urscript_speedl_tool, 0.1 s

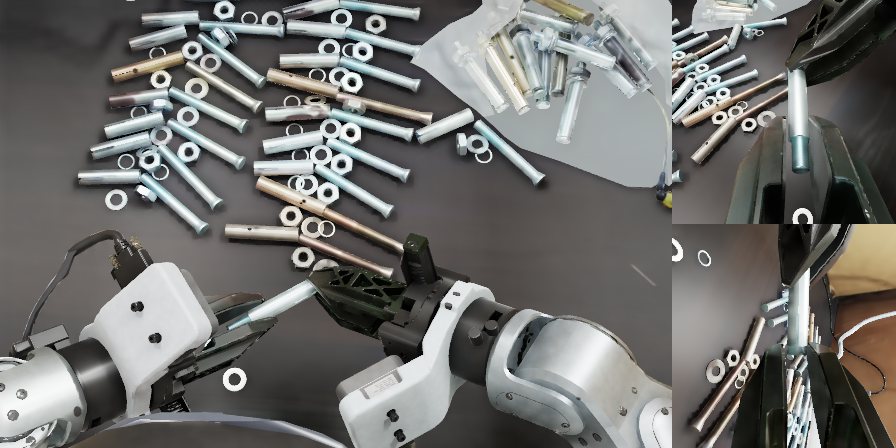R -6 659 172, -80 44 40, -23 -85 47, 11. L -51 657 152, 78 44 44, 49 0 -87, 10. Camera 759, 0 95 31, 100 0 0

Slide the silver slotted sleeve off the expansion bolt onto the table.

speedl(in_tool([0.017, -0.001, -0.004, 0.00, 0.11, -0.08]), a=5) # right
rq_move(230) # right
speedl(in_tool([0.002, 0.004, -0.001, 0.00, 0.00, 0.00]), a=5) # left
rq_move(255) # left
